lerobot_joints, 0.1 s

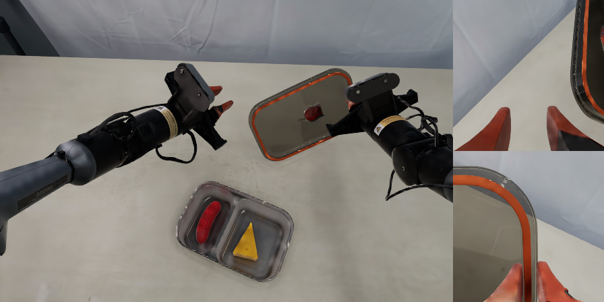R joints 5 101 -52 -12 -18 -10, 481 -242 168, 89 13 -44, 30 -90 33, 11. L joints -24 105 -61 47 -26 -19, 446 31 192, 69 -63 -35, -72 -62 -31, 29. Camera 64 2 648, 50 2 -86, 5 -100 0
{"right_j1.pos": 4.9, "right_j2.pos": 101.4, "right_j3.pos": -51.8, "right_j4.pos": -12.4, "right_j5.pos": -18.0, "right_j6.pos": -10.1, "right_grip.pos": 11, "left_j1.pos": -24.4, "left_j2.pos": 105.1, "left_j3.pos": -60.8, "left_j4.pos": 47.1, "left_j5.pos": -25.6, "left_j6.pos": -19.5, "left_grip.pos": 29}

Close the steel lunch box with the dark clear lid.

{"right_j1.pos": 2.8, "right_j2.pos": 98.8, "right_j3.pos": -45.1, "right_j4.pos": -16.2, "right_j5.pos": -35.2, "right_j6.pos": -13.5, "right_grip.pos": 0, "left_j1.pos": -20.8, "left_j2.pos": 104.4, "left_j3.pos": -58.4, "left_j4.pos": 61.7, "left_j5.pos": -40.1, "left_j6.pos": -34.6, "left_grip.pos": 29}
